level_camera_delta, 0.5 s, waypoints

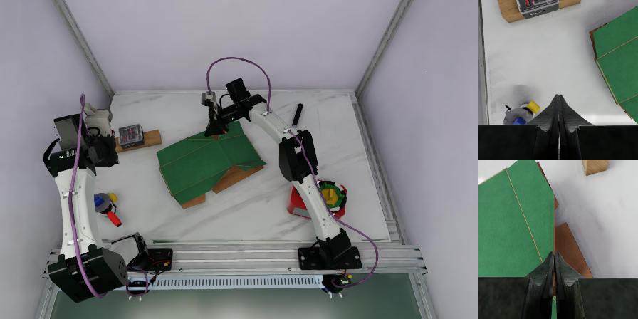R -119 839 621, -90 40 -16, -8 20 98, 3. L -378 721 447, -1 72 70, 100 0 1, 0. Camera 960, 0 86 51, 100 0 0

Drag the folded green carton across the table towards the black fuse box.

R496497482494492505497 L500500500500500500500
